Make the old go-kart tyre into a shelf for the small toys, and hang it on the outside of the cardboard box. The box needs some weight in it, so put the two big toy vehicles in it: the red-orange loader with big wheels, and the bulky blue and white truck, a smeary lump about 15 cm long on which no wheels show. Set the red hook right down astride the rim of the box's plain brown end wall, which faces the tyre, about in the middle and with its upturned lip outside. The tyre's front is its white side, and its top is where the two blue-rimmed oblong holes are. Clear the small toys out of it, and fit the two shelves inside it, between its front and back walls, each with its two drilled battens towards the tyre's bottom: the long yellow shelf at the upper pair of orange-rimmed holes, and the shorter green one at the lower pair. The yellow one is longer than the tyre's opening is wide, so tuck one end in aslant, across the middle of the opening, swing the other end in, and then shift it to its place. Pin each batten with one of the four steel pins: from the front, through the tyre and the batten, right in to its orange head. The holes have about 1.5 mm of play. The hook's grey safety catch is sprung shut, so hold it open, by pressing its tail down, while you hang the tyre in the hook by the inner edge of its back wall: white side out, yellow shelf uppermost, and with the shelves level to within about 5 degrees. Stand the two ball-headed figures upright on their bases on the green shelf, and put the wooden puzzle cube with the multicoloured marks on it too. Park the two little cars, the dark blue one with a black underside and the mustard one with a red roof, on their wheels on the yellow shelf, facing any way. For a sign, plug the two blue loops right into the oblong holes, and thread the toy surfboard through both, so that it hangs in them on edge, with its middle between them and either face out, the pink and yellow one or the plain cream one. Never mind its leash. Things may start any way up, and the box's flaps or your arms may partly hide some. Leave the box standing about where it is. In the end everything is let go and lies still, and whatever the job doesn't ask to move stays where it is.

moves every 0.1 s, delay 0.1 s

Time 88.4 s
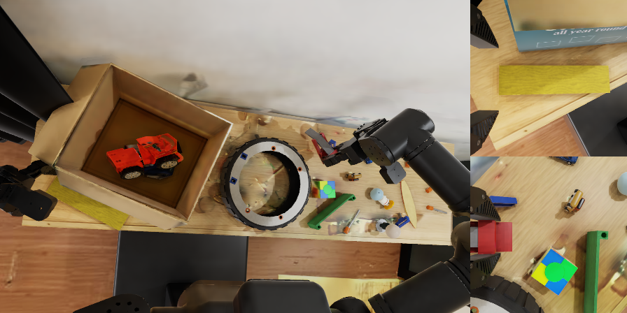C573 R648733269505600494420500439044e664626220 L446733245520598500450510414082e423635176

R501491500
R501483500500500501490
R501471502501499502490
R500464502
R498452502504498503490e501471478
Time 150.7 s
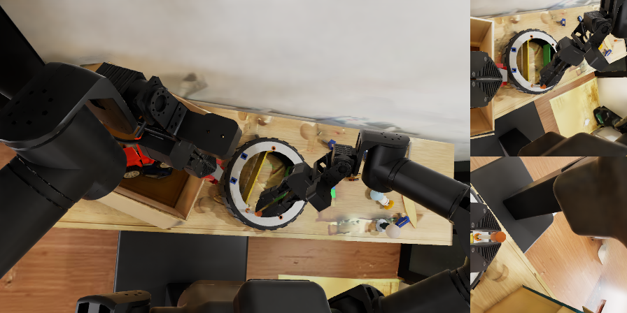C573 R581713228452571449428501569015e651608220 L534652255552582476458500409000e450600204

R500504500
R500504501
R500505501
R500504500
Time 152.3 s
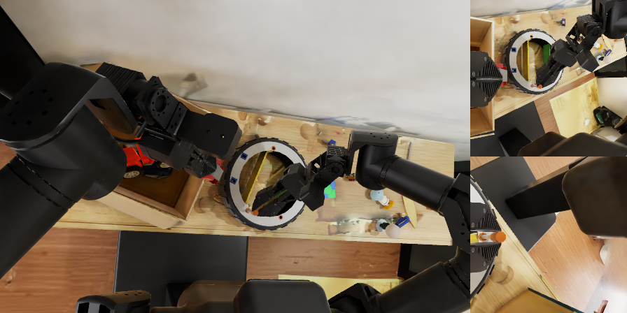C573 R581720228452571449428501569015e651613224 L534652255552582476458500409000e450600204

R500504501e504506501
R500505501e504506501
R500505500
R500505500
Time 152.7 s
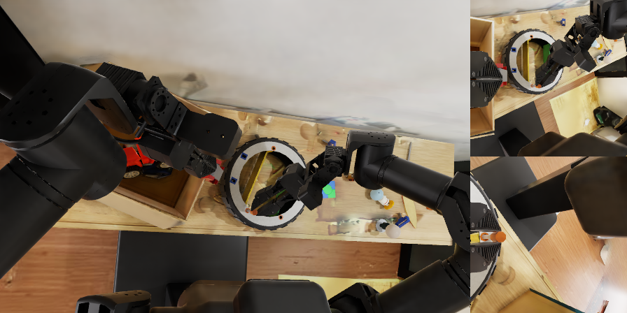C573 R581722228452571448428501569015e652615224 L534652255552582476458500409000e450600204

R500504500
R500505500
R500505500
R500505500
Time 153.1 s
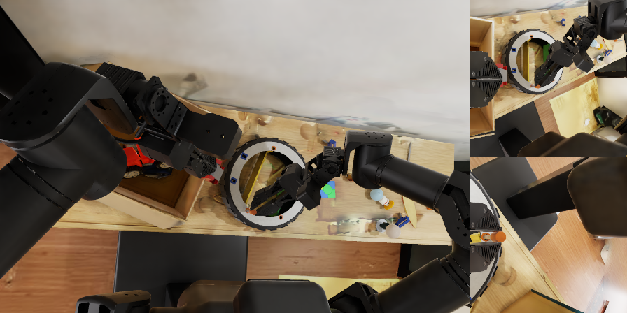C573 R581723228452571449428501569015e652616225 L534652255552582476458500409000e450600204

R500504501
R500505501
R500505500
R500505500
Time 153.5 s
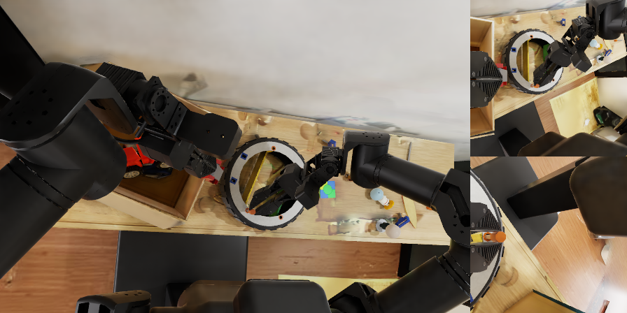C573 R581726228452571449428501569015e652617226 L534652255552582476458500409000e450600204

R500505500
R500505500
R500505500
R500505501
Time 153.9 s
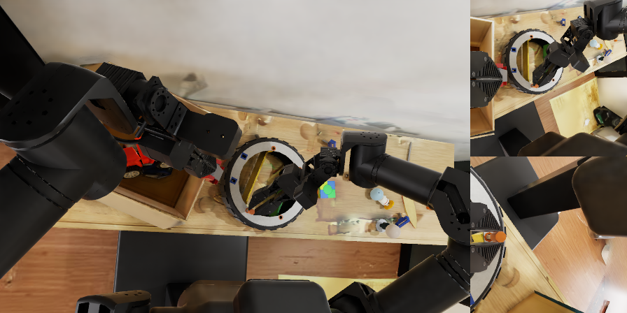C573 R581727228452571449428501569015e652619227 L534652255552582476458500409000e450600204

R500505501
R500505500
R500505500
R500505500
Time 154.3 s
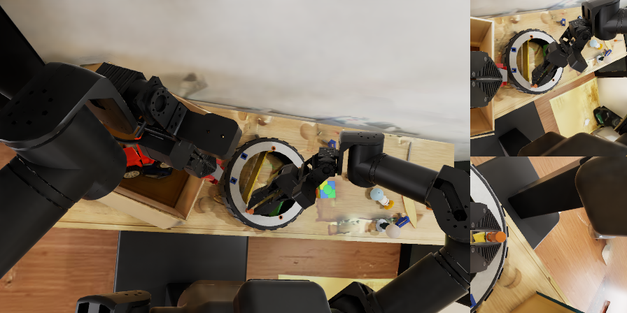C573 R581729228452571449428501569015e651620228 L534652255552582476458500409000e450600204

R500505500
R500503500
hold
hold
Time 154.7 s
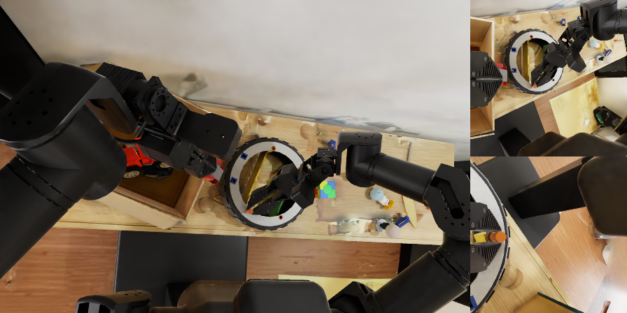C573 R581731228452571449428501569015e651621229 L534652255552582476458500409000e450600204

hold
R500500501500500500518
R500500500500500500518
R500500500500500500514
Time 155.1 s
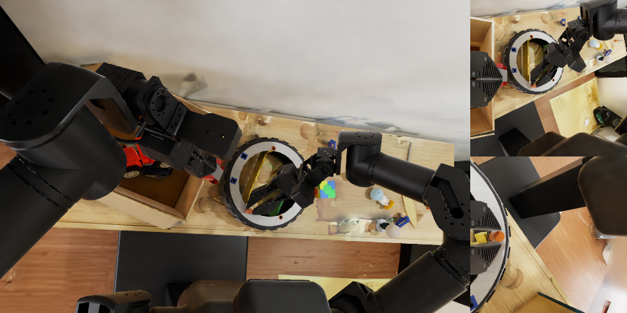C573 R581731229452571449428501569018e651621229 L534652255552582476458500409000e450600204

R499499500500500500505
R499499499
R500499499
R500500500
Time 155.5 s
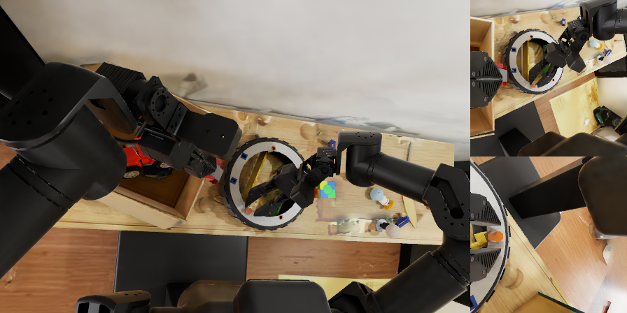C573 R581731228452571449428501569031e651621229 L534652255552582476458500409000e450600204

R503494504
R507487507
R512478514
R516472518
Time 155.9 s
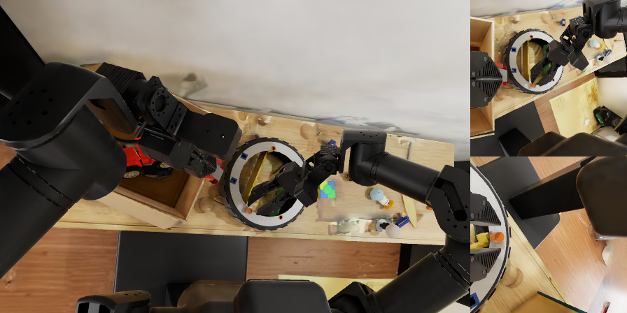C573 R583727230452571448427502569031e652620227 L534652255552582476458500409000e450600204

R519468522
R520466523
R512479515
R503494506e506501495
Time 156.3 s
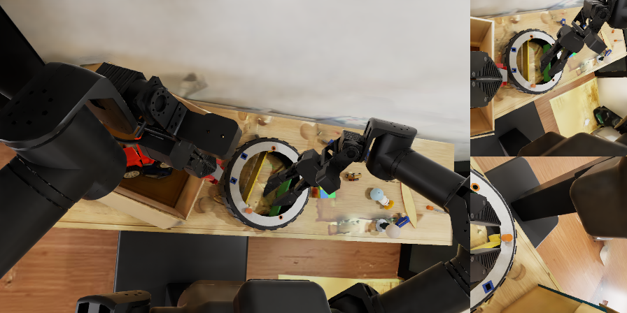C573 R590715238452571448428502569031e655615223 L534652255552582476458500409000e450600204

Re505503498
hold
hold
hold
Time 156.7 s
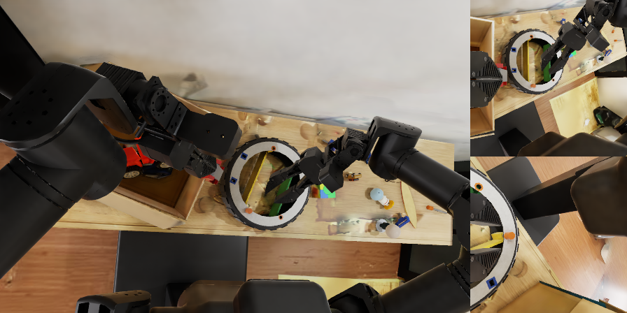C573 R590715239452571449428501569031e656615222 L534652255552582476458500409000e450600204

R510501499501500498510
R520502499503501496510
R533503500505502494508
R541504500506502492500
R553506500509503489500
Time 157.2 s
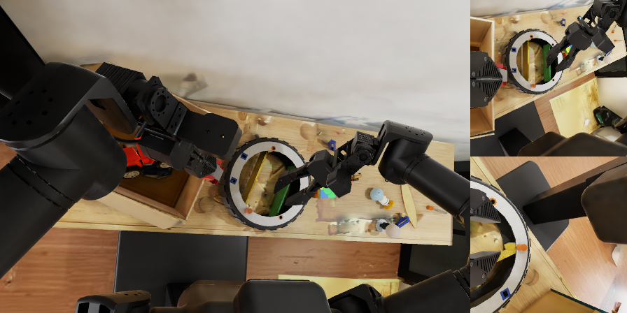C573 R600716238457577453428503570041e659613216 L534652255552582476458500409000e450600204

R562506500511503487500e524490459
R567505500511504487500e525493455
R565505500511504488500
R565506500511504487500
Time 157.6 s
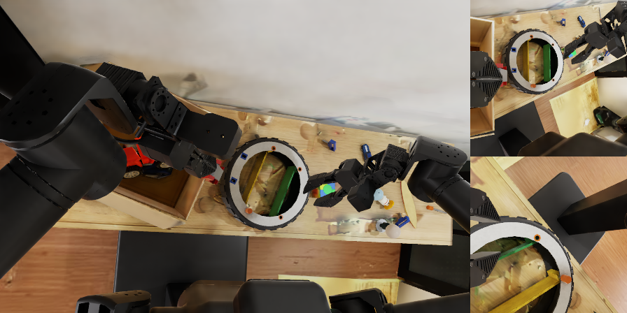C573 R626720237472590466431506573041e667609201 L534652255552582476458500409000e450600204

R566506499511504487500
R567506499511504487500e510496463
R566506499511504487500e509498466
R565506499511504487500
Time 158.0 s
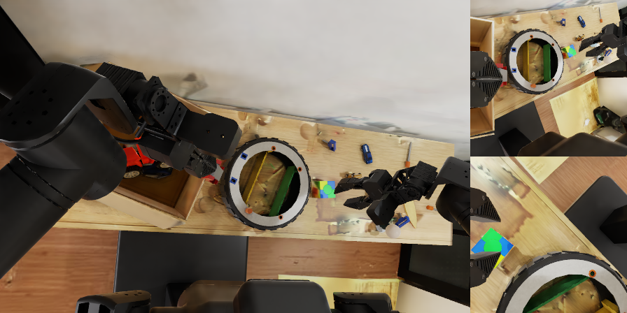C573 R651723237487597480435507576041e671606189 L534652255552582476458500409000e450600204

R566506498511504487500
R567506498511503487500
R567506497511503486500
R568506497510504486500
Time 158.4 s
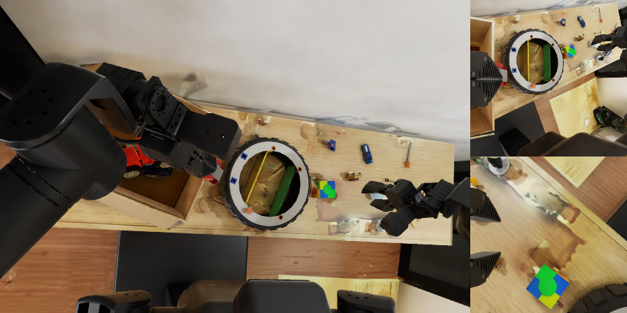C573 R678726237506600496439507579041e672605178 L534652255552582476458500409000e450600204

R567507496510504487500
R567507496511504487500
R566508495510504487500
R567508495510504487500
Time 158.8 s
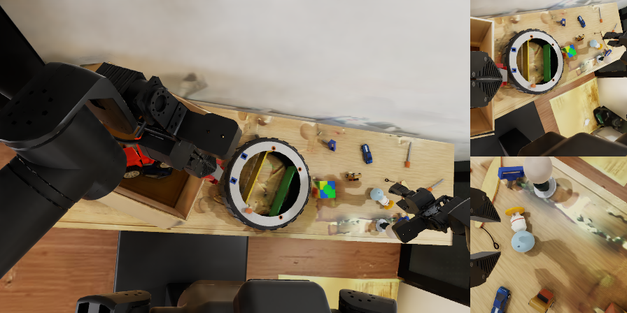C573 R710729237529595513445505583041e673606172 L534652255552582476458500409000e450600204

R567508496510503487500e506509501
R566509494510503487500e508512504
R567510492509504486500
R555510492507504489500
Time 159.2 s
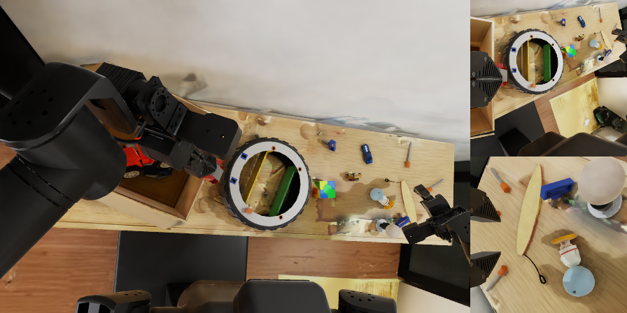C573 R738731237548584526449502586041e676611171 L534652255552582476458500409000e450600204

R543508494506502492500
R530505496505501494500
R521504496503502496500
R512503498e502504505
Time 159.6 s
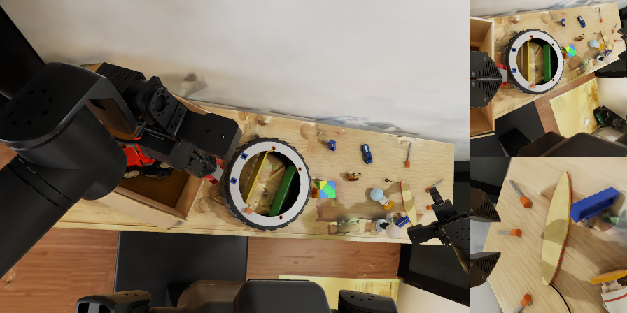C573 R754733235557576532451500587041e680617171 L534652255552582476458500409000e450600204

R507501499e500501506
R503500499
R502499500
hold
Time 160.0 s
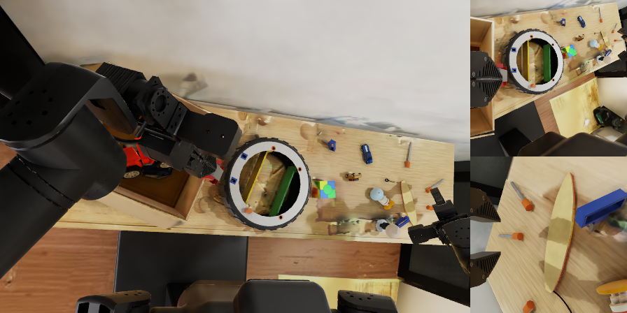C573 R757734235558575532452500588041e681619173 L534652255552582476458500409000e450600204

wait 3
R508512504
R515523507500501499500
R510520505
R508516504
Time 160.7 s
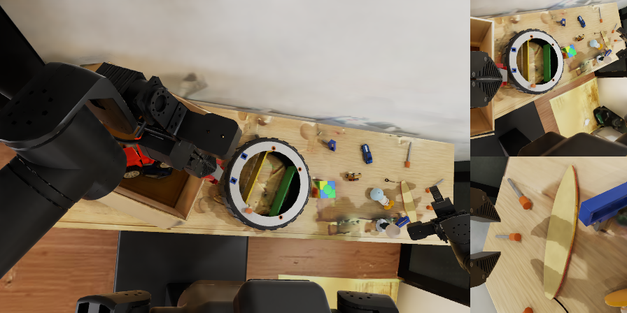C573 R760738236559574532453500588041e683624174 L534652255552582476458500409000e450600204

R511515506
R510517504500501500500
R507512503
R506509503
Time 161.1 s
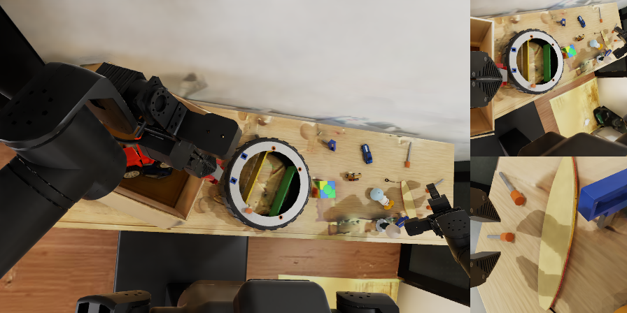C573 R764745239559574531453500588041e686632175 L534652255552582476458500409000e450600204

R506508503
R505508502
R504506501
R503505501
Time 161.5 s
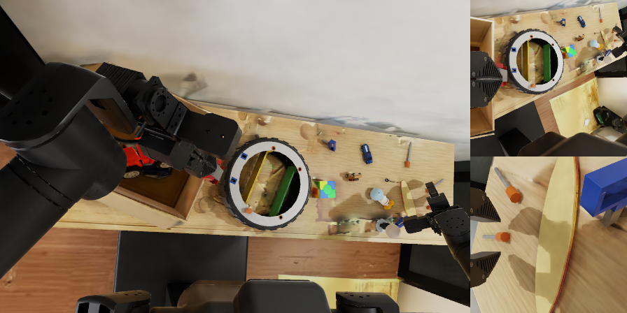C573 R766748240559574531453500588041e687636176 L534652255552582476458500409000e450600204

R503504501
R503505501
R503504501
R503504501
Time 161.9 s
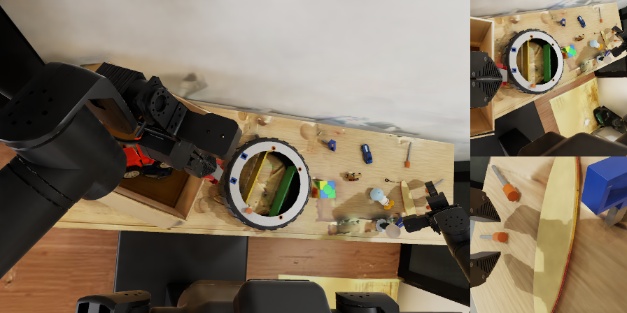C573 R767750240559574531453500588041e687639176 L534652255552582476458500409000e450600204

R502503501500500500460
R501502500500500500460
R500500499500500500470
R500500499500500500488
